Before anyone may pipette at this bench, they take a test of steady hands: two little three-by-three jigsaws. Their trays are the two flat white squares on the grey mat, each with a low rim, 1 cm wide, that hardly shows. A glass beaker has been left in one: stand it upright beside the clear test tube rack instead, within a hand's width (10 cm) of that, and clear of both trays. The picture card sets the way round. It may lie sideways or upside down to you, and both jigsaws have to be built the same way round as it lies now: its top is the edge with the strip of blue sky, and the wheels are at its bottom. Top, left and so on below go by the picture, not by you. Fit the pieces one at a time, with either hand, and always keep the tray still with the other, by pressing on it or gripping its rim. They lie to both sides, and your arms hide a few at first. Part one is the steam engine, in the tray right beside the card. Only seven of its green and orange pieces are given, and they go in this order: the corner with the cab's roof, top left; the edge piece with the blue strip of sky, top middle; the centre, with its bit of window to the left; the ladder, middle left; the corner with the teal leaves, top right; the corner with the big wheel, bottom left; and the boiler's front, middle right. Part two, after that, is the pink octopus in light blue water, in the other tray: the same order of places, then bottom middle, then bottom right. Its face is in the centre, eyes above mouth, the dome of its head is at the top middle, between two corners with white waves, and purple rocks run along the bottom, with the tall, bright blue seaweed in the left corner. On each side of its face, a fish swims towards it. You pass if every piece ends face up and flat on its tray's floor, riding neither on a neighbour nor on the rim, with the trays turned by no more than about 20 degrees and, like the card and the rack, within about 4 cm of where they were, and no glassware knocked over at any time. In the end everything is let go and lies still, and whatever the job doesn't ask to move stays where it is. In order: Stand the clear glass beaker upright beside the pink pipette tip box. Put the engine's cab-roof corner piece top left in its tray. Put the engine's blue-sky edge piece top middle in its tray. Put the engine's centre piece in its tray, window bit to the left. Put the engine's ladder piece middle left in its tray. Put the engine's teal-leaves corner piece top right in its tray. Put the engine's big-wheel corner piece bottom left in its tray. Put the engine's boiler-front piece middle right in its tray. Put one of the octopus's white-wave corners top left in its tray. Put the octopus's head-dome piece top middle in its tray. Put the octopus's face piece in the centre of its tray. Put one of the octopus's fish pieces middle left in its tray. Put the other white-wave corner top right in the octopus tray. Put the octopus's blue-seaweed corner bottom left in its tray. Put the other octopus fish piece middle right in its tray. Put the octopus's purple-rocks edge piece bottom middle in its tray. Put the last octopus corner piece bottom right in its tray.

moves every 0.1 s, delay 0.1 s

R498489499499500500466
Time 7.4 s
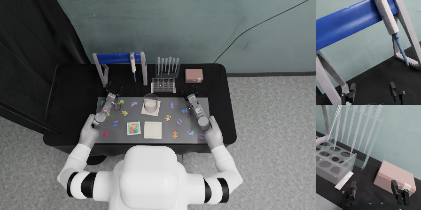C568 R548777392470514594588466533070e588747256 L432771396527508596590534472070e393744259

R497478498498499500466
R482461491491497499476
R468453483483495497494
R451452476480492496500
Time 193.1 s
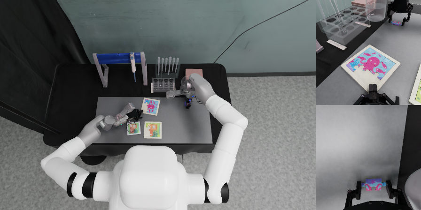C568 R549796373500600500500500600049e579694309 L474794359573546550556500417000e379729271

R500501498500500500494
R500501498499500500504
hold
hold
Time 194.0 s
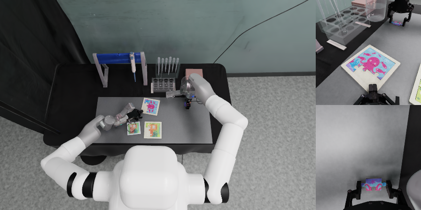C568 R548795372500600499501501600049e578694309 L474794359573546550556500417000e379729271

R441489499501505502500
R428495496501504503500
R430498496501505503500
R432499496500505503500
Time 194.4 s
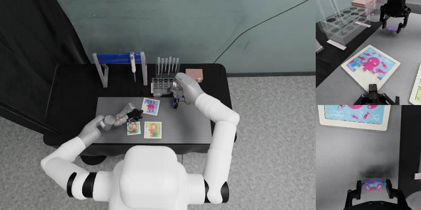C568 R525792371498600500508500600049e569695312 L474794359573546550556500417000e379729271

R431498496500505503500
R431498496501505503500
R431499495501505503500
R440500496500504502500
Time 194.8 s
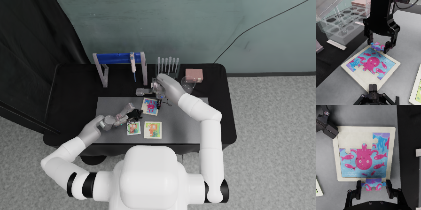C568 R498792370495600501516500599049e552699315 L474794359573546550556500417000e379729271

R448500496
R468504499
R483508500
R497506502
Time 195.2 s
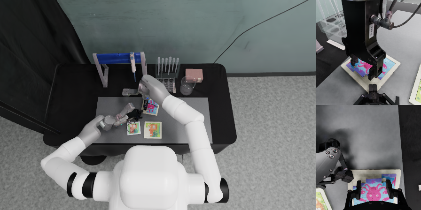C568 R480793369493600501518500598049e536702313 L474794359573546550556500417000e379729271

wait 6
R500500500
R500502500
hold
hold
hold
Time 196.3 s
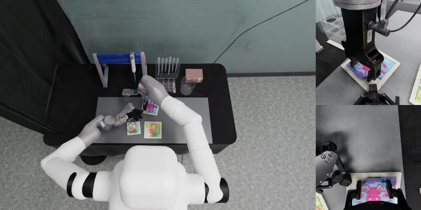C568 R480795369493600501518500598049e534703313 L474794359573546550556500417000e379729271

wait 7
R500500500500500500514
R500500500500500500509
R500500500500500500505
hold
